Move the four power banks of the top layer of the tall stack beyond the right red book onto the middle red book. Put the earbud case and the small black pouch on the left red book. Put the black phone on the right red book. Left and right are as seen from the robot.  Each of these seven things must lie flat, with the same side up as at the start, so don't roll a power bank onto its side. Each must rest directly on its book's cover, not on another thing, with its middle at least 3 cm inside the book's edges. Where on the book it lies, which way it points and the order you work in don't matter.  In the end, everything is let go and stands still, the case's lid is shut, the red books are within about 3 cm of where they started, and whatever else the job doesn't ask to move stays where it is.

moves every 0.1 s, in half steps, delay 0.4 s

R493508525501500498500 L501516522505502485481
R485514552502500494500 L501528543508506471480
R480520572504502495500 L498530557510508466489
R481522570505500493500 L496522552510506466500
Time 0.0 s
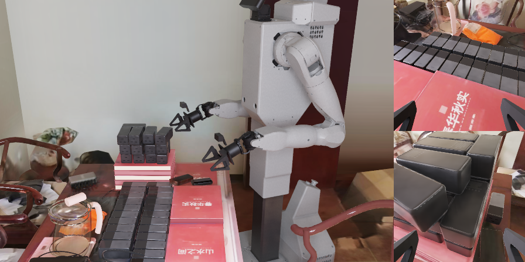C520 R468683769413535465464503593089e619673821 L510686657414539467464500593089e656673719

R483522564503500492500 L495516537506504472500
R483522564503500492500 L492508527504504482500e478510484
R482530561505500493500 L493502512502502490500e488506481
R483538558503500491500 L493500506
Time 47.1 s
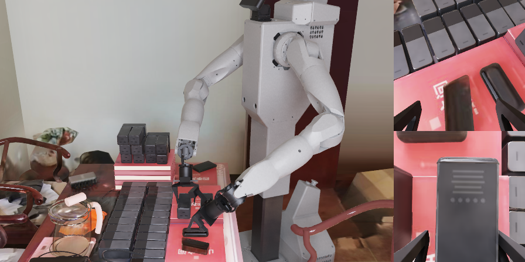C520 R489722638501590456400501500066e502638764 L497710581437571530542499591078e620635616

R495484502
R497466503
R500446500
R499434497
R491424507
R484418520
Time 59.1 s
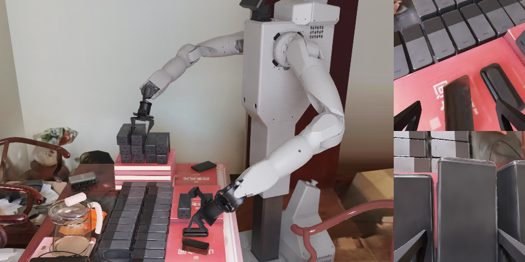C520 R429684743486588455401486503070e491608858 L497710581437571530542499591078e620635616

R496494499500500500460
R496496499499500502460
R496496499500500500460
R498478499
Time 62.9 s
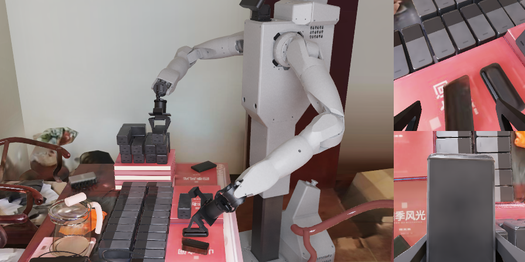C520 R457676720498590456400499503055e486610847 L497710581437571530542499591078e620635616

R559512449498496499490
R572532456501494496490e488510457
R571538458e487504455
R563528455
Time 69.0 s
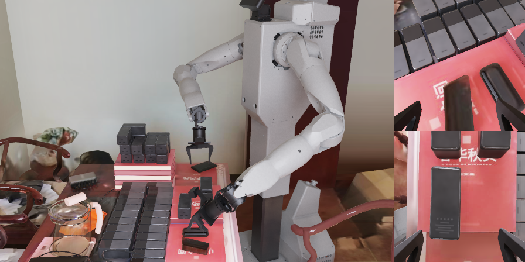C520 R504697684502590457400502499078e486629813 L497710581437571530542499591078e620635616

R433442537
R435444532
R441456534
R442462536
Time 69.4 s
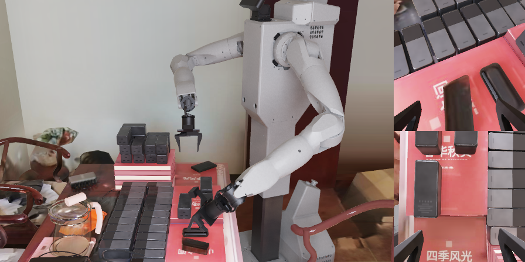C520 R490685693502590456400502499078e481616823 L497710581437571530542499591078e620635616

R439466537
R439470539
R431470538
R430472540
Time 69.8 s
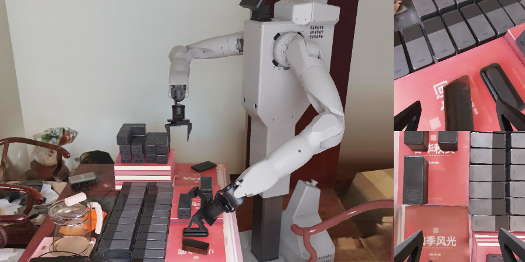C520 R479675699501590456400501499078e479605830 L497710581437571530542499591078e620635616

R432478541
R434482542e509492533
R434486542e512500532
R433488544
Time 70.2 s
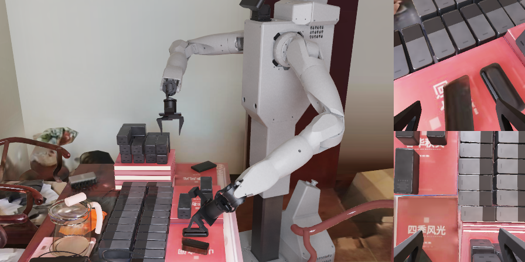C520 R470670706502590456400501498078e479599835 L497710581437571530542499591078e620635616

R440502548
R437496545
R432488541e510504521
R429480538e510510519
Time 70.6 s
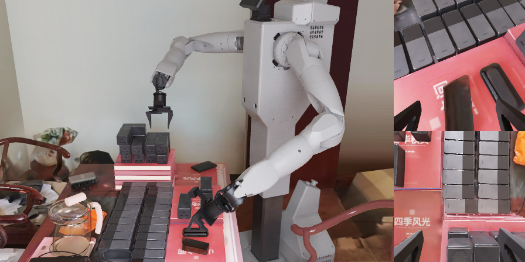C520 R456665714500589455400499498078e480595842 L497710581437571530542499591078e620635616

R432488541
R442506549
R442502547
R436490542e507510511
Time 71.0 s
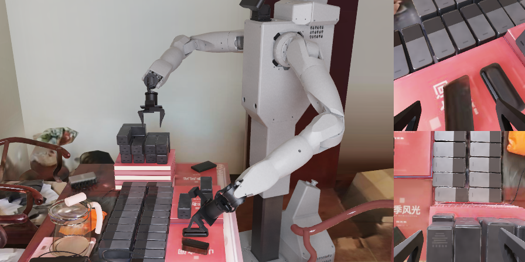C520 R444664722501590455400500498078e481594846 L497710581437571530542499591078e620635616

R432484541e507514509
R434490540
R467510533
R470508525
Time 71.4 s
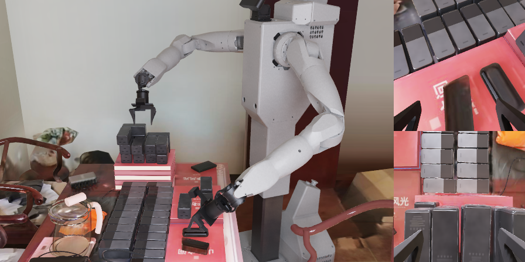C520 R434665731502590456400501498078e482594848 L497710581437571530542499591078e620635616

R467500520e503514499
R459500525e503516499
R476504514
R491522512
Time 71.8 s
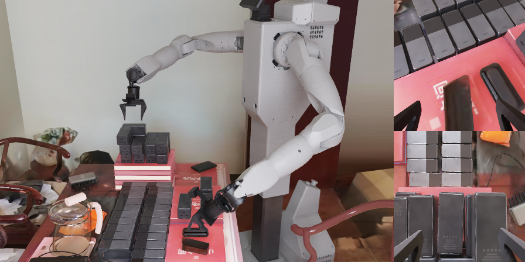C520 R423662737500590455400500499078e483595849 L497710581437571530542499591078e620635616

R493524508
R492520505
R492516505
R493514502e502518494
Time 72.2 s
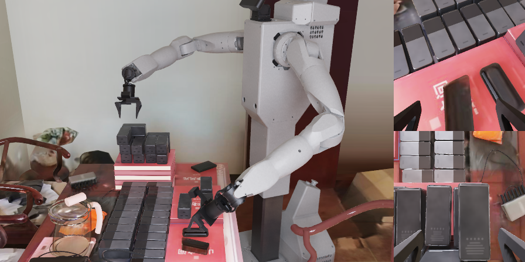C520 R416662741499589455400499500078e483596849 L497710581437571530542499591078e620635616

R493514502e502520494
R495520502
R497520503
R497510501
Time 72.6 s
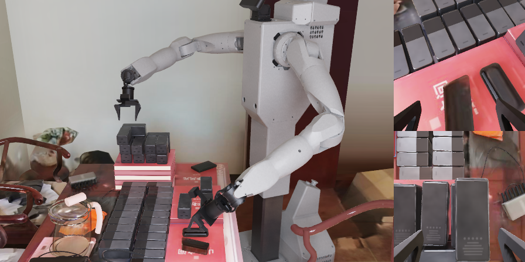C520 R414665743499589455400499500078e483597849 L497710581437571530542499591078e620635616

hold
hold
hold
R489524494
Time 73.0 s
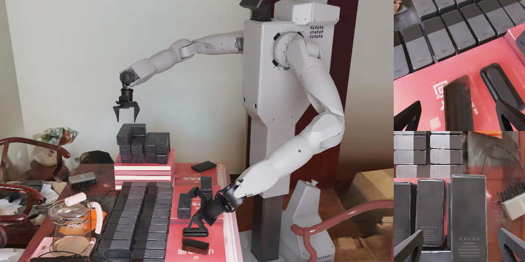C520 R413667743499589455400499500078e484600848 L497710581437571530542499591078e620635616

R479548492
R485564495
R499566496
R503554499
R500544500
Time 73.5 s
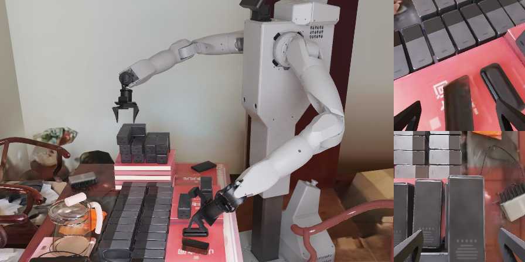C520 R412668743500589455400499499078e483600847 L497710581437571530542499591078e620635616

R499530502e505526491
R497522501502498501500e507524494
R502516501500500500460
R506514502501500498460
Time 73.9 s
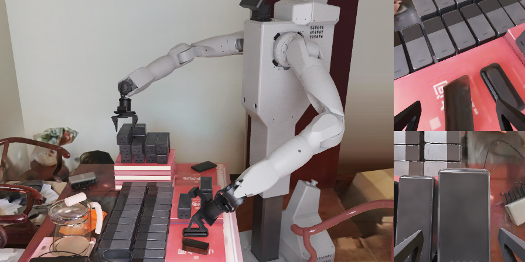C520 R411679742501589455400500499078e483605843 L497710581437571530542499591078e620635616

R502504501500500500460
R500500500500500500460
R500500500500500500460
R500500500500500500460
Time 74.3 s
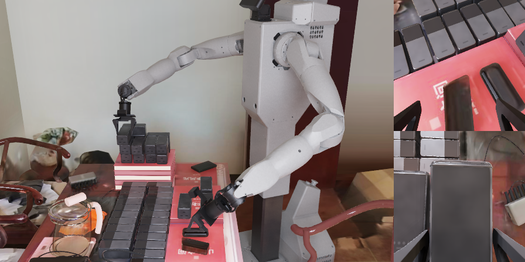C520 R410684742500590456400499499060e484609841 L497710581437571530542499591078e620635616

R500482500
R500464500
R503448499
R501436496
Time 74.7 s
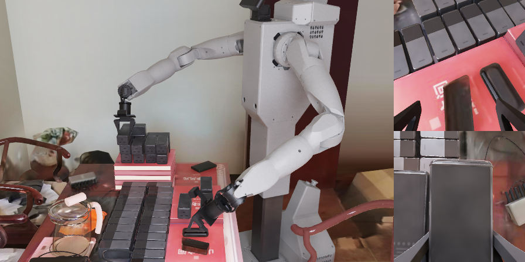C520 R410684742500590456400499499055e484609842 L497710581437571530542499591078e620635616

R489442496
R482458496496502505490
R489476496
R498486495
R498486495
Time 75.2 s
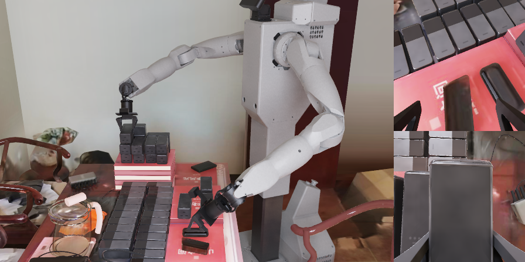C520 R413680742503591458400502498055e484607843 L497710581437571530542499591078e620635616

R496484494
R495486496
R495488496
R496490499
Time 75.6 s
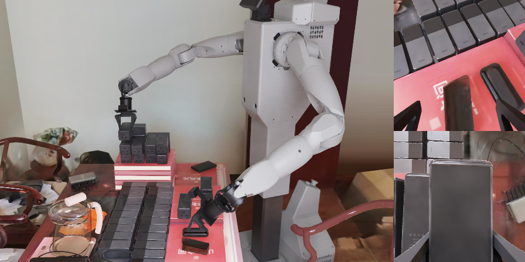C520 R412678742502590457400501498055e483606843 L497710581437571530542499591078e620635616

R498496499
hold
hold
hold
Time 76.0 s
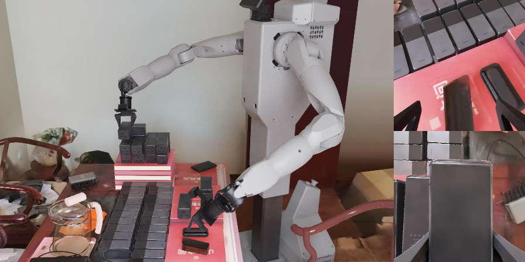C520 R412677742501590456400500498055e483606844 L497710581437571530542499591078e620635616

R521502482
R543502463
R563504449
R567508450
R568508448
R563508449
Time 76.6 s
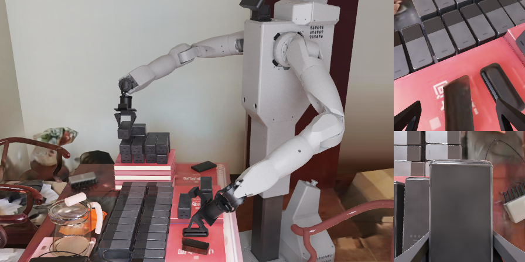C520 R413676741499590457400499500055e484606844 L497710581437571530542499591078e620635616

R563506449
R564506447
R566506447
R566508447
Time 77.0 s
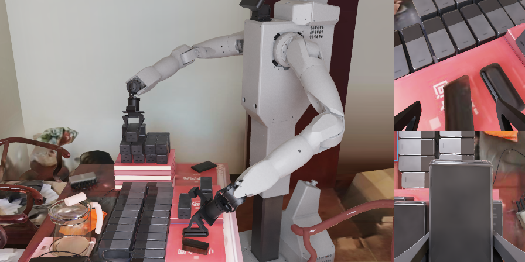C520 R424676732500590457400500500055e484608844 L497710581437571530542499591078e620635616

R566508447
R566508447
R566508447e494506476
R568510448e492502476
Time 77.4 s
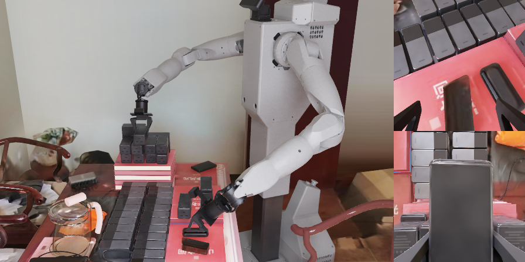C520 R434676724500590457400500500055e485611842 L497710581437571530542499591078e620635616

R563508449
R559506445
R560518447
R569532451e497516467
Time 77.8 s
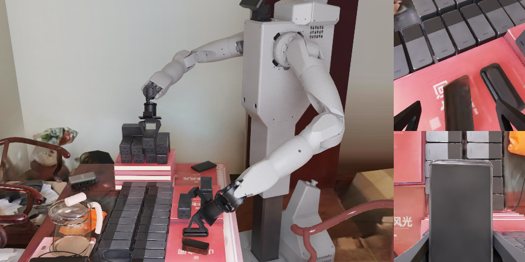C520 R447678714500590457400501500055e485614838 L497710581437571530542499591078e620635616

R570540453e496512464
R560532452
R551528448
R552540451
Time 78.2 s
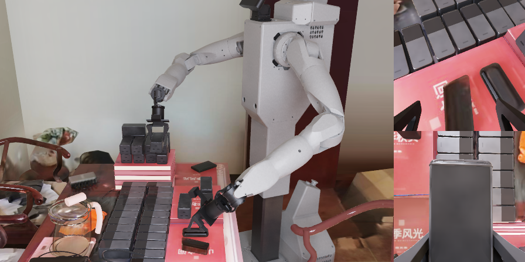C520 R456680705499590456400500500055e484617833 L497710581437571530542499591078e620635616

R563554457e498514459
R561556461e496508458
R550542457
R540532449
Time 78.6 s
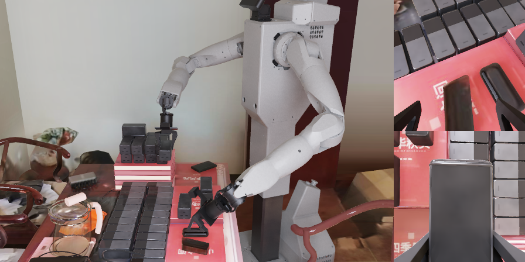C520 R466686696499590456400499500055e484621826 L497710581437571530542499591078e620635616

R546542451
R559556460e509526457
R555562465e511524459
R547560466
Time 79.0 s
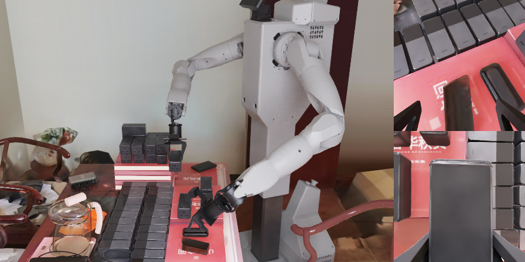C520 R476696690500590457400500500055e485625819 L497710581437571530542499591078e620635616

R519530471
R514534480
R516542487
R517550489
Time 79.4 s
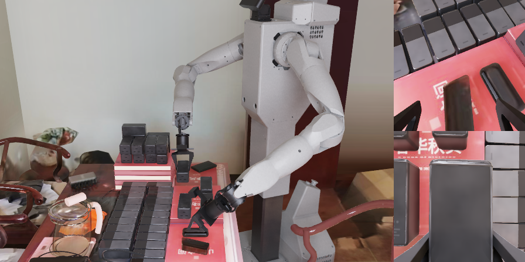C520 R485707684502591458400501499055e487630812 L497710581437571530542499591078e620635616

R519536494
R518526492
R510520491
R505522491
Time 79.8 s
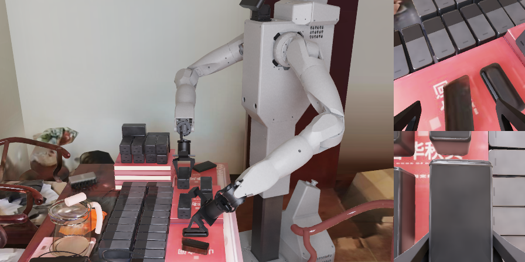C520 R486713680500590457400500500055e489633808 L497710581437571530542499591078e620635616

R510522495
R512522496
R513516494
R511516493
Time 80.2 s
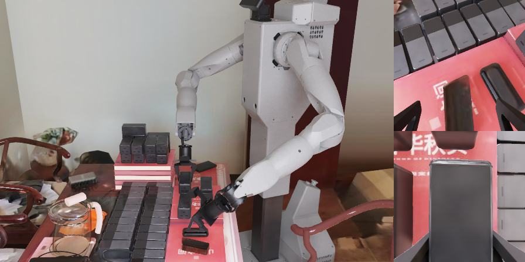C520 R487718680500590457400500500055e490635807 L497710581437571530542499591078e620635616

R509516493e514520497
R511514493e515520499
R512512496
R515510499
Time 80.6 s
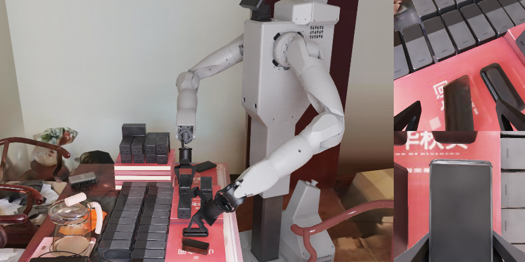C520 R487721680500590457400500500055e491637806 L497710581437571530542499591078e620635616

R510504497
R510504497
R510504495
R510504495
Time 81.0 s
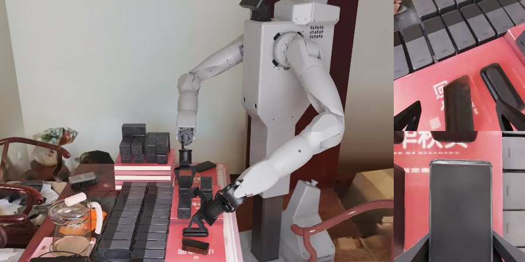C520 R487723680499590457400500500055e492639806 L497710581437571530542499591078e620635616

R510504497
R509504499
R506502500
R504502499
R504502501
R504502501
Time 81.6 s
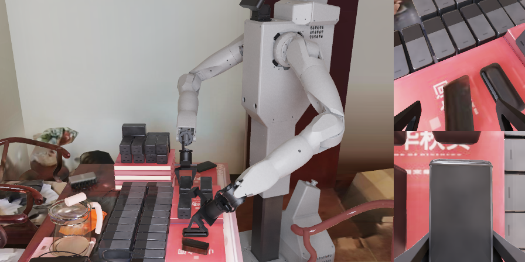C520 R488723679500590456400500500055e492639806 L497710581437571530542499591078e620635616

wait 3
R500500500500502500516
R502500501500502500516
R500500500500500500515
R494502504
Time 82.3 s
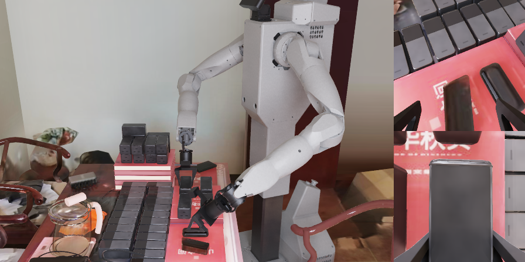C520 R488723679500590456400499499055e492639806 L497710581437571530542499591078e620635616

R492504505
R493506506
R496504505
R499486504
